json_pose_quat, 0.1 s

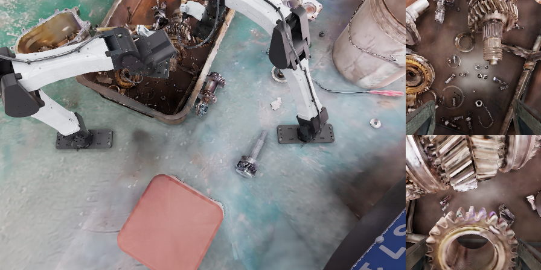R 364 -38 99, 6 27 -96, 91 -40 -5, 75. L 193 123 172, 46 -5 -89, -13 -99 -1, 74. Camera -240 -30 894, 27 0 -96, -2 -100 -1
{"right": {"position": [0.364, -0.038, 0.099], "rotation": [0.099, -0.831, -0.538, -0.103], "gripper": 0.075}, "left": {"position": [0.193, 0.123, 0.172], "rotation": [0.008, 0.970, -0.065, 0.236], "gripper": 0.074}}

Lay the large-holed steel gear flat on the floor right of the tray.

{"right": {"position": [0.370, -0.045, 0.170], "rotation": [0.120, -0.821, -0.532, -0.173], "gripper": 0.033}}
